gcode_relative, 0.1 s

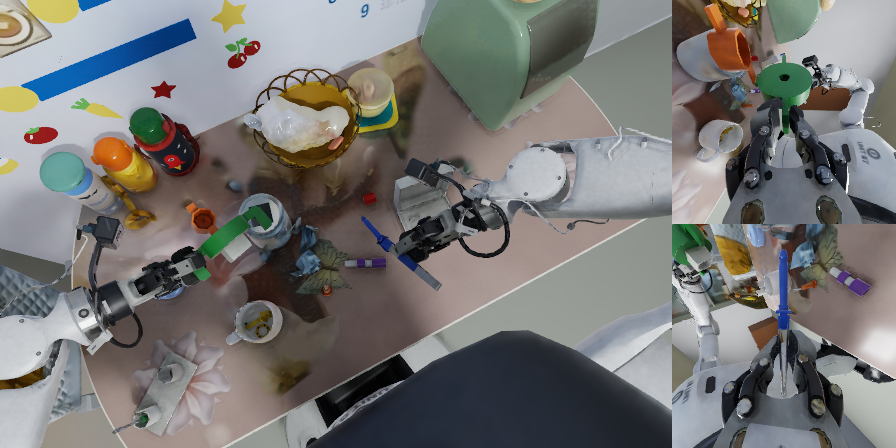R 268 -195 208, 16 82 -56, -22 -52 -83, 13. L 423 108 275, 1 -95 -32, -22 -31 92, 8. Camera 213 -20 914, 22 -14 -97, -54 -84 0

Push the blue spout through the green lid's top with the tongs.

T1 G91 G1 X2.3 Y4.0 Z6.4 A1.4 B0.5 C0.5 S0.0
T2 G91 G1 X1.2 Y-1.7 Z2.8 A1.7 B-4.0 C-1.2 S0.0
